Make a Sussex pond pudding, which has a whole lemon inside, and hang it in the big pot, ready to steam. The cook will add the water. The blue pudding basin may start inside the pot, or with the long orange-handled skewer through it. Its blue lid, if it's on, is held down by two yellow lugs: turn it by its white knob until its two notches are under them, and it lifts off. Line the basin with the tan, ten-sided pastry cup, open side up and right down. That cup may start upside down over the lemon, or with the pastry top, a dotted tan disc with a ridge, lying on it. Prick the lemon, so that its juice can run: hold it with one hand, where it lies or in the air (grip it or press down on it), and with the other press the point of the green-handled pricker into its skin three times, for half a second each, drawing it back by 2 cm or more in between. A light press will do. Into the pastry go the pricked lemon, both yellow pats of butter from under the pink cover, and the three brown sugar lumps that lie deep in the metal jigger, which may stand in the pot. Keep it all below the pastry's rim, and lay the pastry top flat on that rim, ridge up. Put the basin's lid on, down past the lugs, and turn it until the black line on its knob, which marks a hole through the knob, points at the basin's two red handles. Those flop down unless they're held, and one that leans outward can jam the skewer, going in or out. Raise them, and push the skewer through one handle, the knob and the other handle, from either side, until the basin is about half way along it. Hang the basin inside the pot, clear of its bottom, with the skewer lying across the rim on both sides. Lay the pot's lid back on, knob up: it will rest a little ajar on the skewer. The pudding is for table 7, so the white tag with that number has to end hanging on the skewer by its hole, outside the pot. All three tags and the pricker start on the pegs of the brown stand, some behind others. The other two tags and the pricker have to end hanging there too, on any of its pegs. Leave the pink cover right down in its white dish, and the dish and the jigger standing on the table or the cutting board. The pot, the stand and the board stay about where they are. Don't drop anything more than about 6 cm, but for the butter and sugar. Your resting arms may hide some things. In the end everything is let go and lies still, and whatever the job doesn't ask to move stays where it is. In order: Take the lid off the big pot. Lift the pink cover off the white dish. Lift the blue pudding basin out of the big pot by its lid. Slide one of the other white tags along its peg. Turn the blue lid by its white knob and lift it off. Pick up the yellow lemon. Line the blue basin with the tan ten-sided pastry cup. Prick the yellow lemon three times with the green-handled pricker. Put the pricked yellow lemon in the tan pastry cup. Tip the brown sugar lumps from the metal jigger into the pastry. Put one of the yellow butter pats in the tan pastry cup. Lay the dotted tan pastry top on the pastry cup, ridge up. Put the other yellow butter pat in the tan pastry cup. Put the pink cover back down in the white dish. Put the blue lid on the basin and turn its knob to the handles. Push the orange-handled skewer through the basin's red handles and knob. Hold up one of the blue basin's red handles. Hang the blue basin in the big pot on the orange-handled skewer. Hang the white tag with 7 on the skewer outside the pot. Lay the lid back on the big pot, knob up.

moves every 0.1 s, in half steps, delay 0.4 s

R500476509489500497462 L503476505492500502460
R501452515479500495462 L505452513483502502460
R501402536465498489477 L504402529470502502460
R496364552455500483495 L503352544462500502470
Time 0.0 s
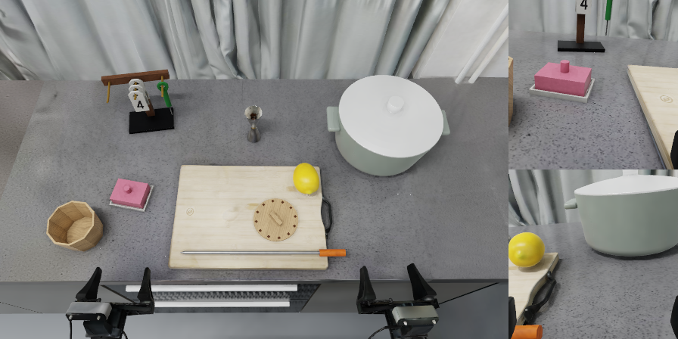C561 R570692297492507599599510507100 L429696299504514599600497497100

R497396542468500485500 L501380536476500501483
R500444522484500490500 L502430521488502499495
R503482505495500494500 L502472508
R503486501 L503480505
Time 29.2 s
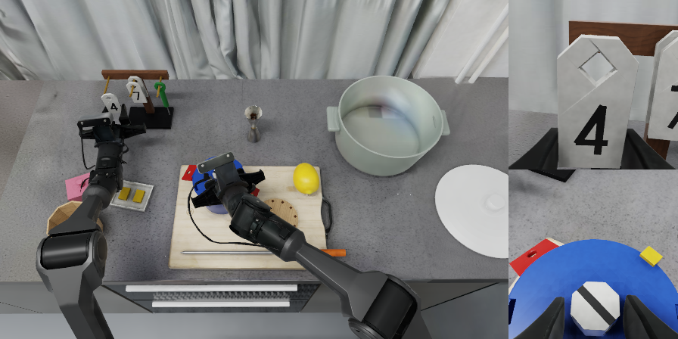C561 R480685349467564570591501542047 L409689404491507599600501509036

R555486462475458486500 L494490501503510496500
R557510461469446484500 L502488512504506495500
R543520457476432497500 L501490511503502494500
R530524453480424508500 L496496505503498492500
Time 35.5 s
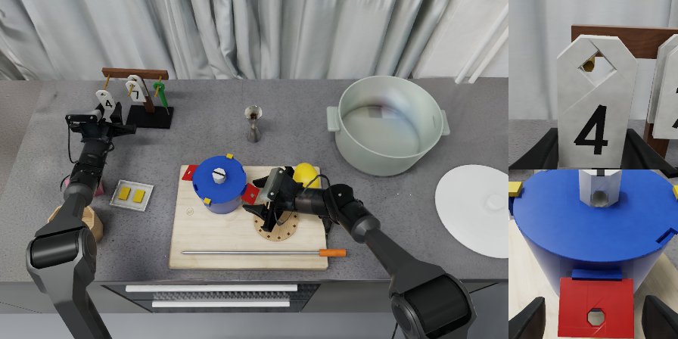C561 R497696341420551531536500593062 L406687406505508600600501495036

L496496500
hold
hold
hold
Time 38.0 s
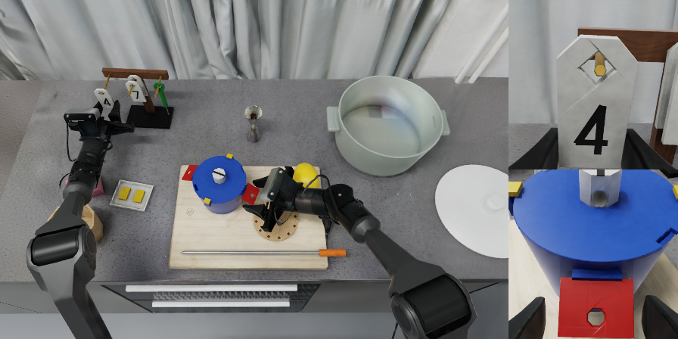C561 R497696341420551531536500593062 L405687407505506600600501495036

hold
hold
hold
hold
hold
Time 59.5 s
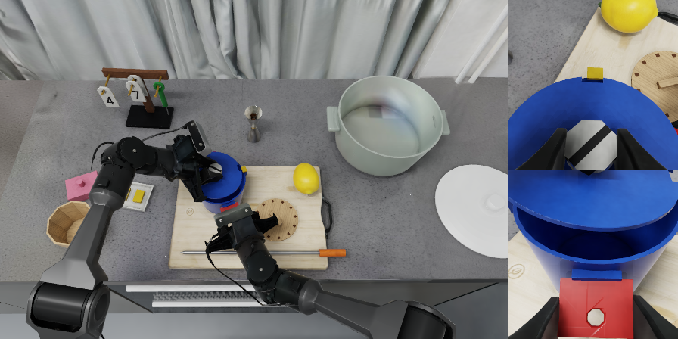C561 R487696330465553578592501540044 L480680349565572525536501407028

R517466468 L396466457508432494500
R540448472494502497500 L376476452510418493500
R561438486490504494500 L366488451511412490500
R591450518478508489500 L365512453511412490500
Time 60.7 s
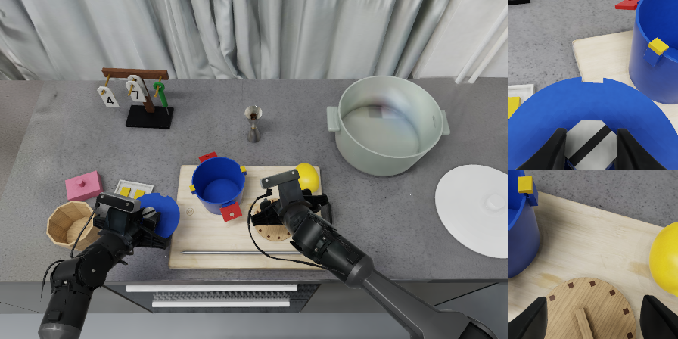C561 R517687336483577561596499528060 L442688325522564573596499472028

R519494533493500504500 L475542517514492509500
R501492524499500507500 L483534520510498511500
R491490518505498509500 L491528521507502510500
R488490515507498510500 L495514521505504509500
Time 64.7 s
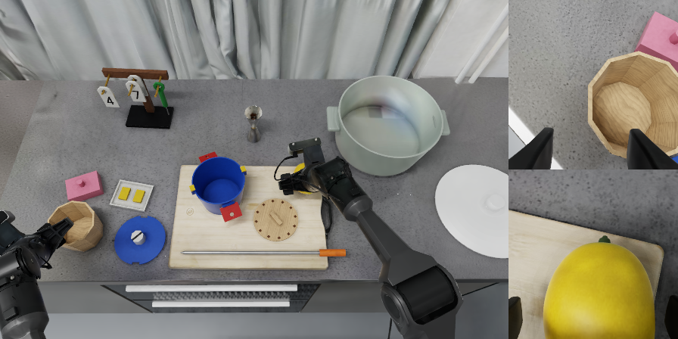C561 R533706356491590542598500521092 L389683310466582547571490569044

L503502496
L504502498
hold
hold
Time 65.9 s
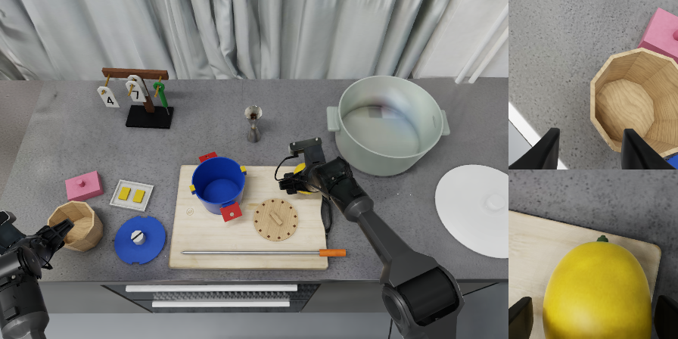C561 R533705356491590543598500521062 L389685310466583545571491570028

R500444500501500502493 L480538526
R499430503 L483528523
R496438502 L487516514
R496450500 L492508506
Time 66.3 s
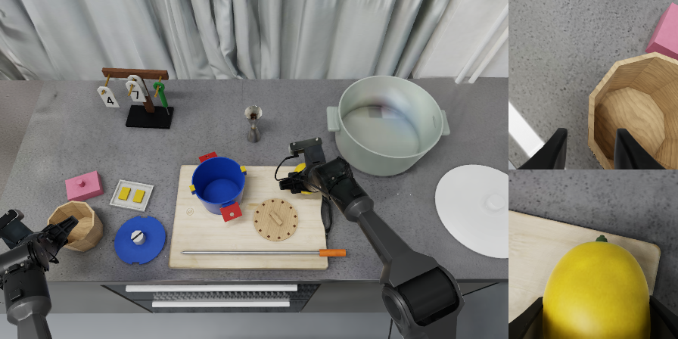C561 R533704355491591542598500520059 L386695315467583545570490571027

R496468500 L495502503
R496480500 L494500501
R496484500 L494500501
R494484501 L494500501
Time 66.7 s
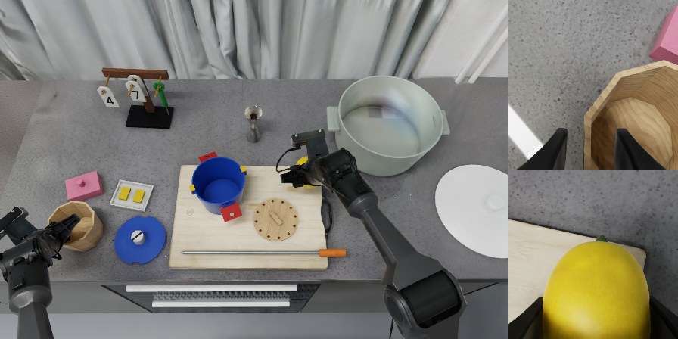C561 R534696356492590542598500520059 L384699318467583545570490570027

R494484501
R494484501
R496488500
R496492500
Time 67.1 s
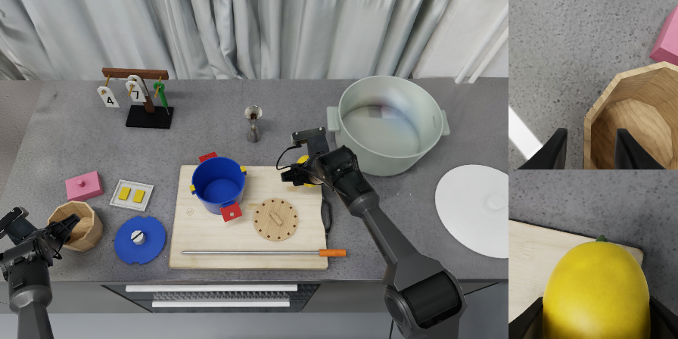C561 R534696356492590542598500520059 L384699318466583545570490570027

R498496501
hold
hold
hold
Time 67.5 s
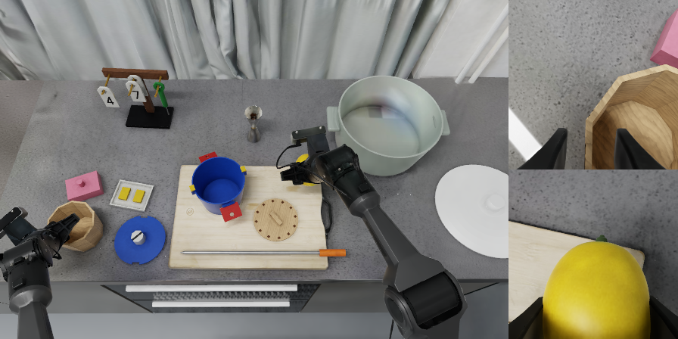C561 R533694356491590543598501520059 L384699318466582545570490571027

L502500499500498500473
L502500499500498500473
L500500500500498500488
hold
hold
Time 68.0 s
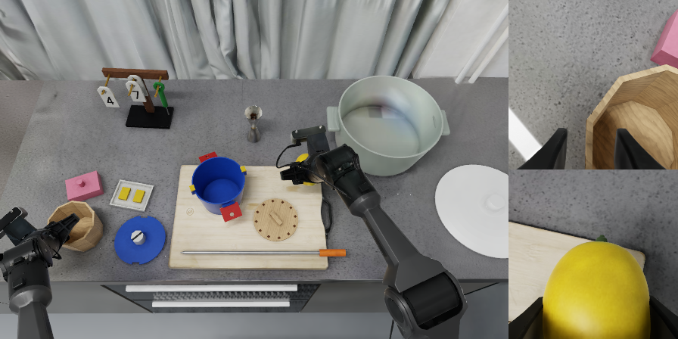C561 R533694356490590543598501520059 L384699318466582545570490571020

hold
hold
hold
L513480504500504500497
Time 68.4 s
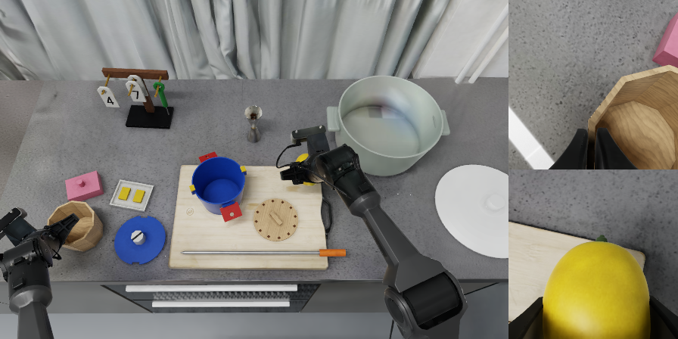C561 R533694356490590543598501520059 L383699318465582545569490572004

L525460509500508500497
L550432519500518500497
L568408527504524503497
L588390535508532503497
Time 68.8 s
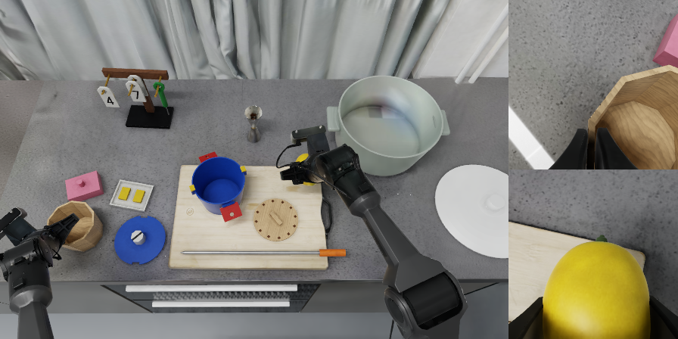C561 R533694356490590543598501520059 L384699318465582545569490571004

L602384539507536501497
L611384539505538502497
L617386538505540502497
L622406540504542500497
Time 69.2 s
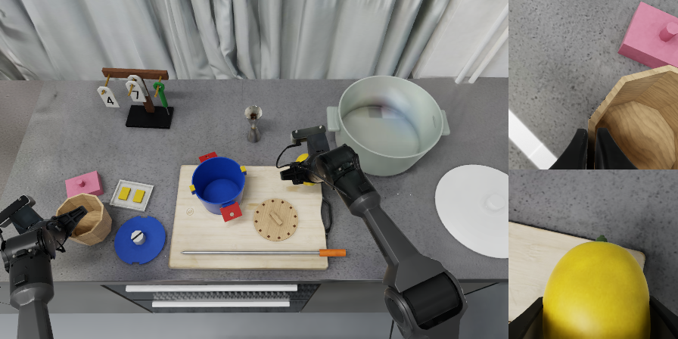C561 R533694356490590543598501520059 L394689323472583548578491562004

L624424543504542500497
L630448550504546500497
L638464552504548500497
L642474557505550502497
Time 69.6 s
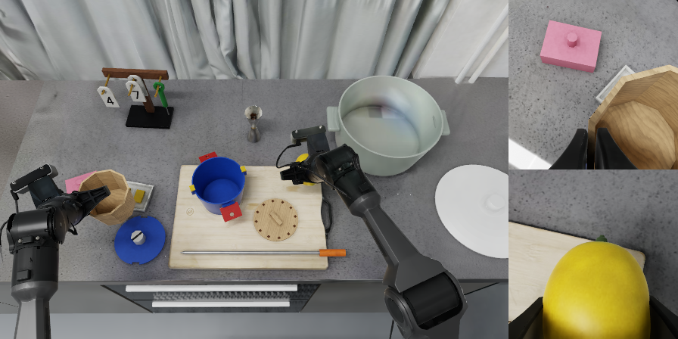C561 R533694356490590543598501520059 L411673330482581555589490544004

L647478556507552501497
L643474554507552501497
L637466550508550498497
L617458543510544497497
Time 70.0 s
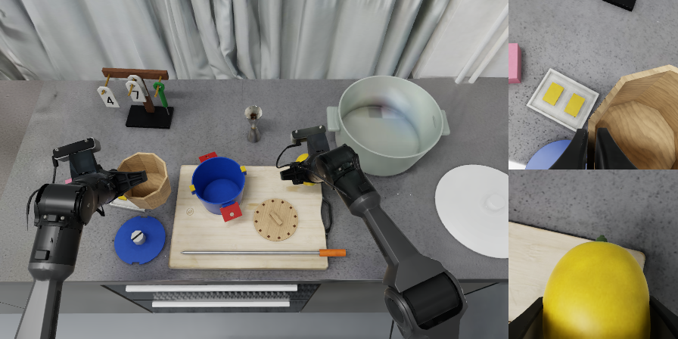C561 R533694356490590543598501520059 L432666339496581559598490520004

L600456531510536497497
L572462517505528497497
L554466508505520497497
L531474499503514496497
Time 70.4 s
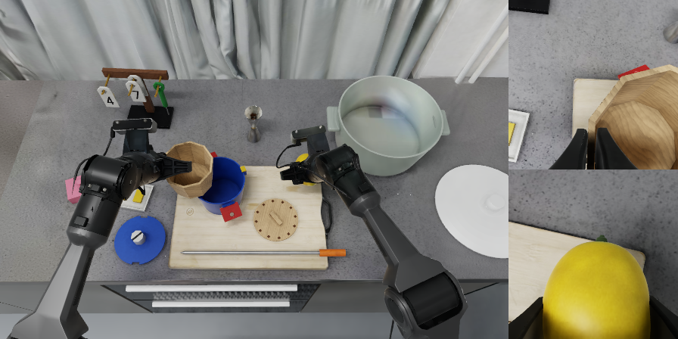C561 R533694356490590543598501520059 L458666350514581557599491488004

L520478494503508496497
L509480491503504496497
L506480490504504495497
L505482488504504495497
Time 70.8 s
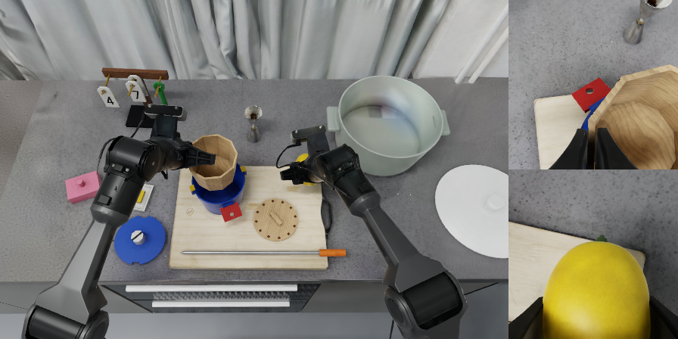C561 R533694356490590543598501520059 L467666354520581554597492477004

L505486488503502496497
L504482491
L504476491504502495497
L504474491506502495497
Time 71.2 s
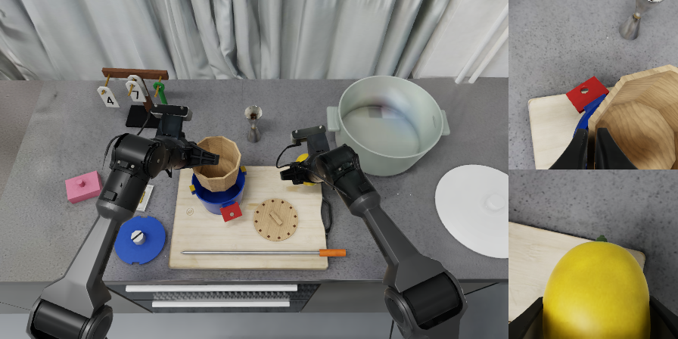C561 R533694356490590543598501520059 L468668354520583553597492476004

L503472489506502495497
L503472489506502495497
L503472489506502495497
L503472492507502496497
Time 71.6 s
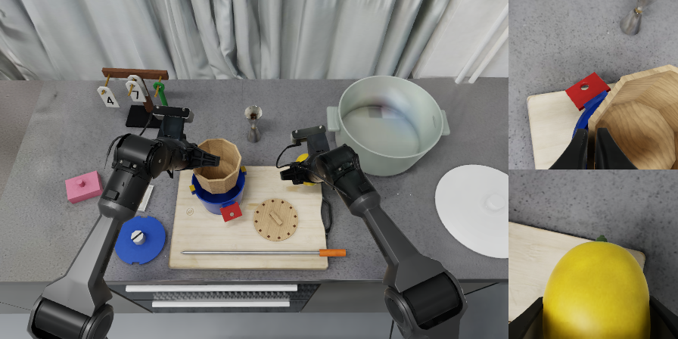C561 R533694356490590543598501520059 L468669354520583552597492476004

L501476493505502497497
L502484495
L502490499
L500494500
hold
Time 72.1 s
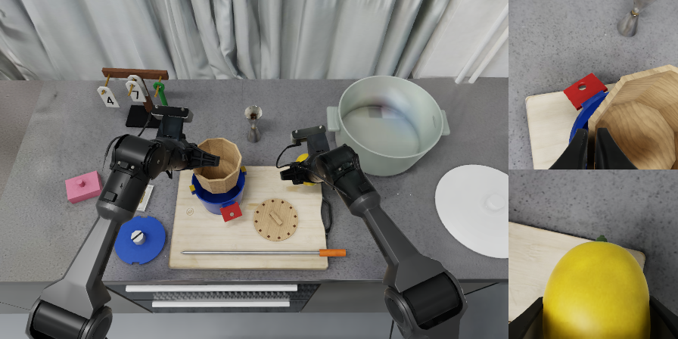C561 R533694356490590543598501520059 L468667353521582553597491475004

hold
hold
hold
hold
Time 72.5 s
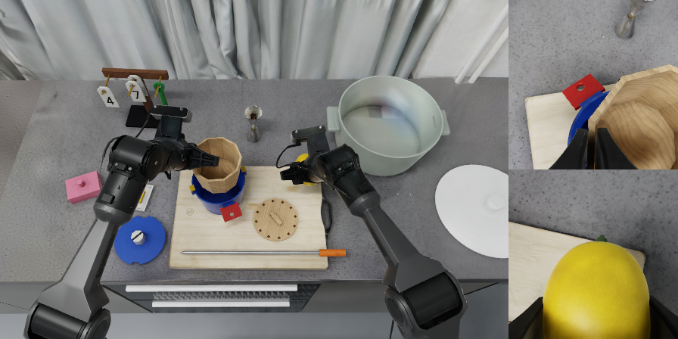C561 R533694356490590543598501520059 L468666353521582553596491475004

hold
hold
L497516499497498499497
L495532498496498500497
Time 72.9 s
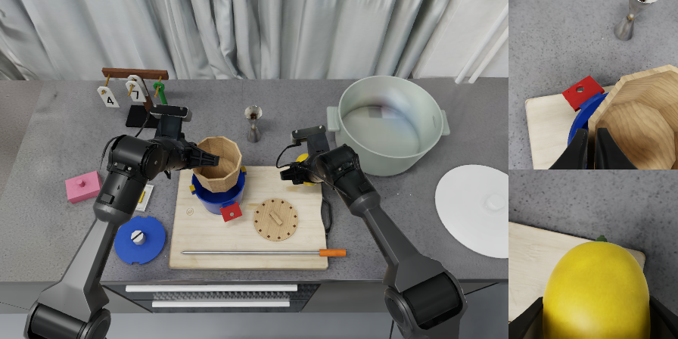C561 R533694356490590543598501520059 L469666353522582553596491475004

L496550500494498501497
L495564503496496500497
L496570505
L497570506
L497564506
L498558505
L498548505
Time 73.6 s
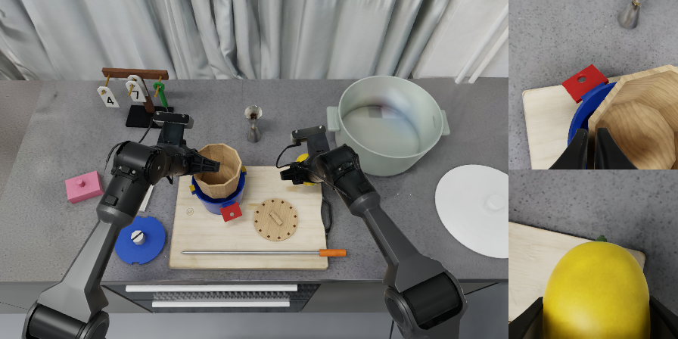C561 R533694356490590543598501520059 L468675352521583551596491475004

L499542503
L499526503
L498516501
L498508501
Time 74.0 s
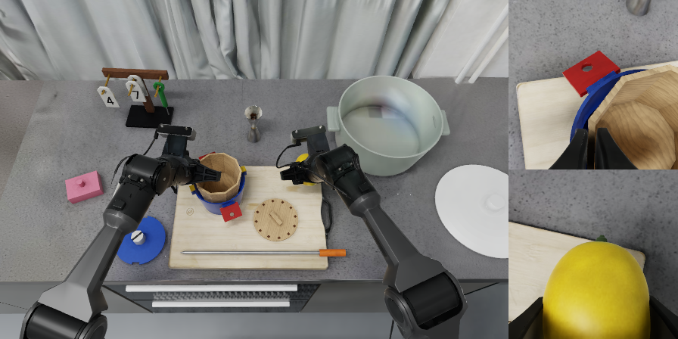C561 R533694356490590543598501520059 L468684352521583551597491476004

L500508500
L499510498
L497510499
L500506500
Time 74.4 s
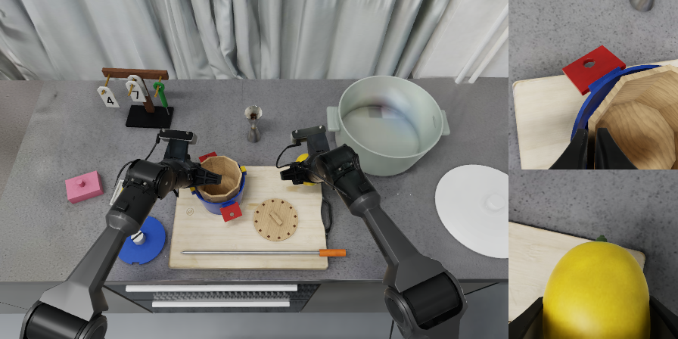C561 R533694356490590543598501520059 L468686353521583552597491476004

L500504500
hold
hold
hold
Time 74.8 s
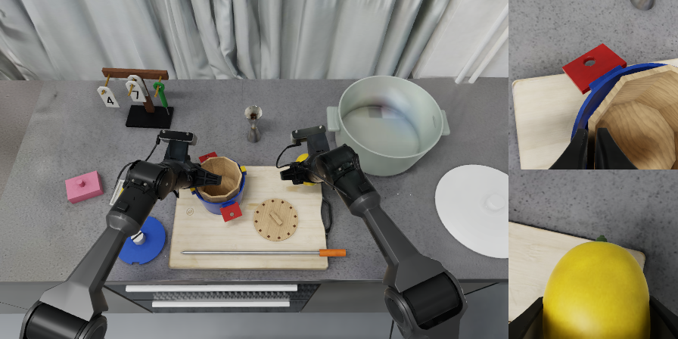C561 R533694356490590543598501520059 L468687352521583552597491476004

hold
hold
L500500500498500501514
L500500500498500501509
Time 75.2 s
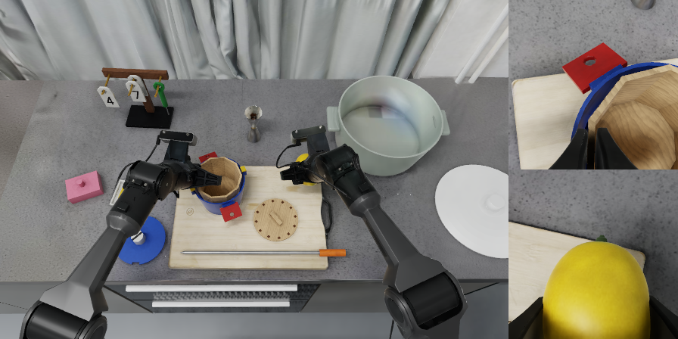C561 R533694356490590543598501520059 L468687352521583552597491476004

L500500500500500500505
hold
hold
hold
hold
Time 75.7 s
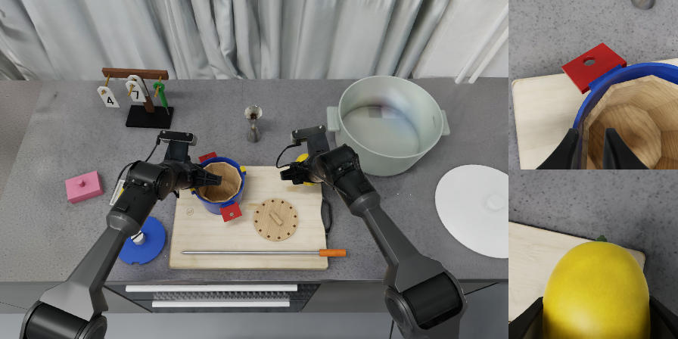C561 R533694356490590543598501520059 L468687352521583552597491476013

hold
L498480513504500498500
L495460525510500497500
L488446554524496494500
L479448576533494494500
L464460600547490491500
L455468616559488492500
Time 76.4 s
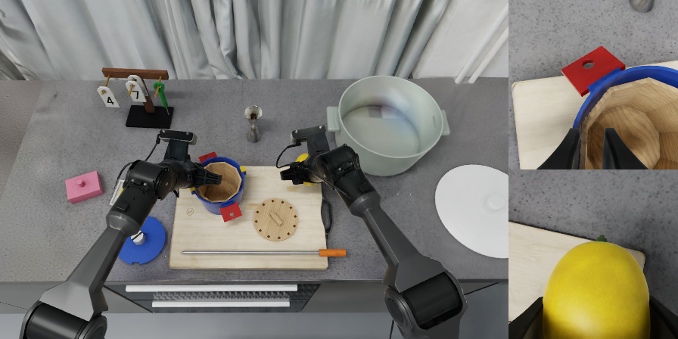C561 R533694356490590543598501520059 L468684354522581554597490476013

L438486614566486493500
L425502602570484495500
L414516581567480499500
L405520565567476503500
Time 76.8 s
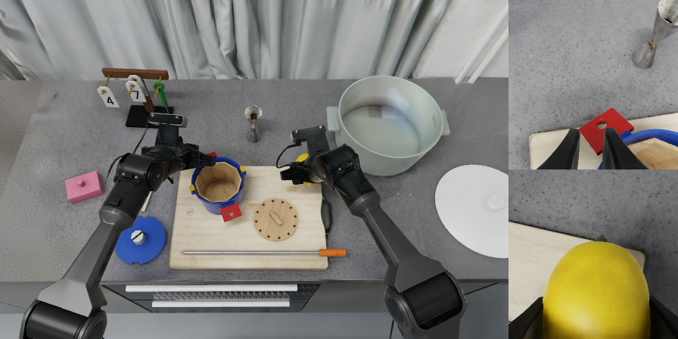C561 R533694356490590543598501520059 L464677365523569569597491478013

L417516544560478503500
L429510528552482504500
L450500517539488505500
L464492510530492505500
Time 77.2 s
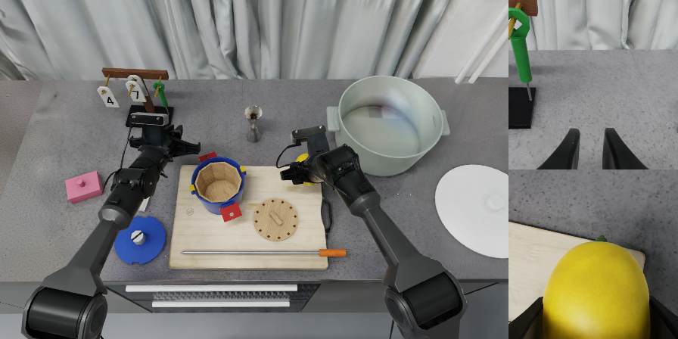C561 R533694356490590543598501520059 L452680381516541590599495485013

L480486506520496503500
L488484504514498502500
L494484501510498502500
L496486500510498502500
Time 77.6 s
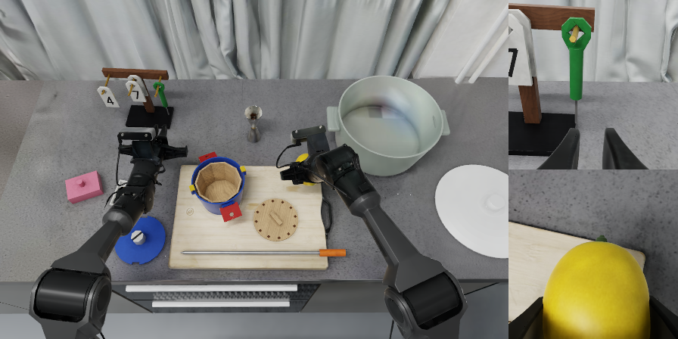C561 R533694356490590543598501520059 L441685385506520598600500493013

L496486500510500502500
L496486500510500502500
L498488501507500501500
L498492501
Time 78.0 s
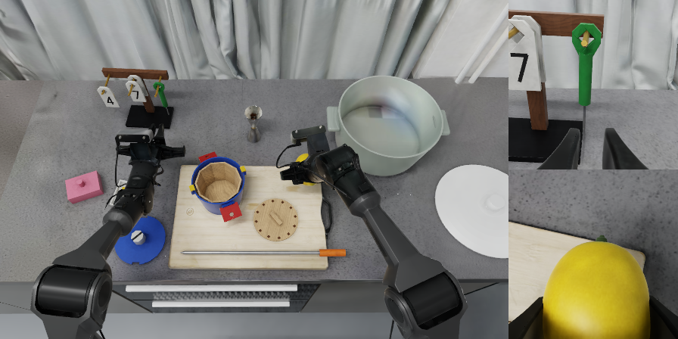C561 R533694356490590543598501520059 L440685386506517598600500494013

hold
hold
hold
hold
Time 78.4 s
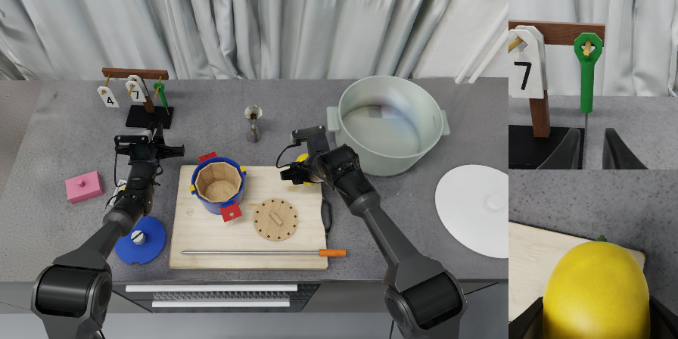C561 R533694356490590543598501520059 L440683386505514599600500495013

hold
hold
L500504527502500499524
L501508554504502500524
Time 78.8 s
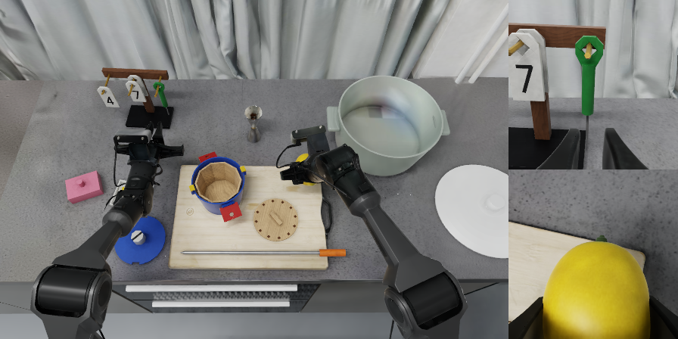C561 R533694356490590543598501520059 L440683386505513599600501495013

L501504579509504500512
L502496589512504498500
L502488585512502498500
L502482578512502498500
L504476563511502499500
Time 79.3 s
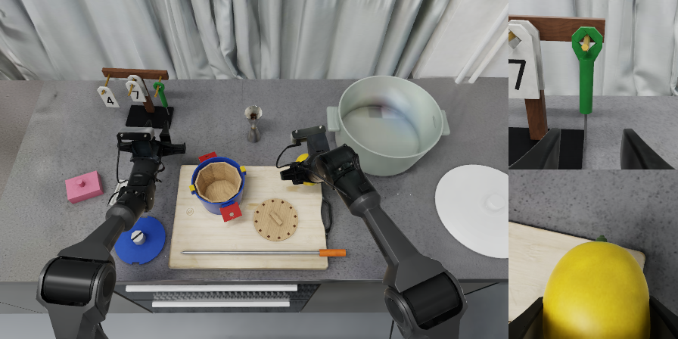C561 R533694356490590543598501520059 L440687392506513599600501493036

L503474553506502499500
L504472543
L503470537
L502468521
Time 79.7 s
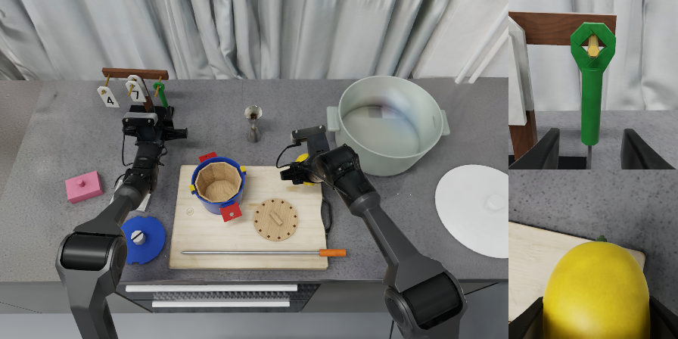C561 R533694356490590543598501520059 L440690405507509599600501493036

L500468509
L499468503
L500464500505498497500
L500464500505498497500
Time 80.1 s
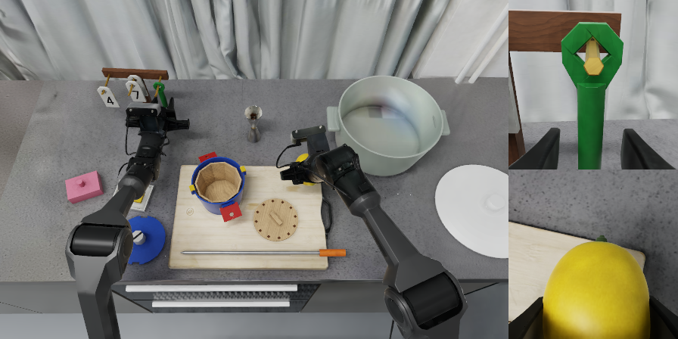C561 R533694356490590543598501520059 L440691413508509599600502491036

L500464500506500499500
L502466499
L502472499
L501478497
